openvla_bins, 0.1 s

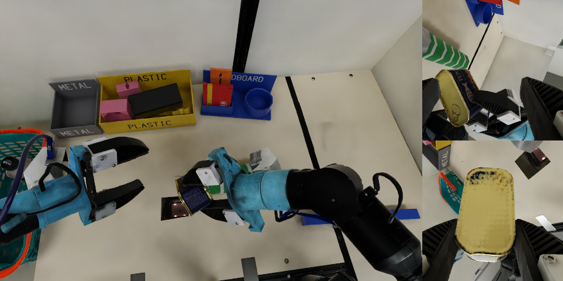R -23 101 477, -74 16 65, 45 84 31, 51. L -130 51 445, 73 -29 62, 23 -75 -62, 81. Camera 706, 2 -42 -91

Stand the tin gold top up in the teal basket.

128 126 119 125 117 136 30 131 135 122 114 140 117 226
